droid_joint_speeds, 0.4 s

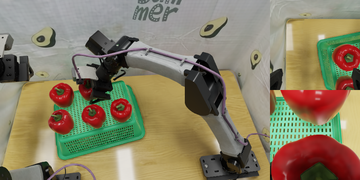R joints 50 131 118 -51 -29 -42, 290 155 143, -12 61 -78, 99 15 -3, 89. L joints 11 75 90 -79 7 12, 276 345 299, 45 -4 -89, -4 -100 2, 89. Camera -103 38 773, 51 -6 -86, -12 -99 0

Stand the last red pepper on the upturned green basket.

[-0.01, -0.03, 0.03, -0.09, 0.00, 0.00, 0.00, 0.00, 0.00, 0.00, 0.00, 0.00, 0.00, 0.00]
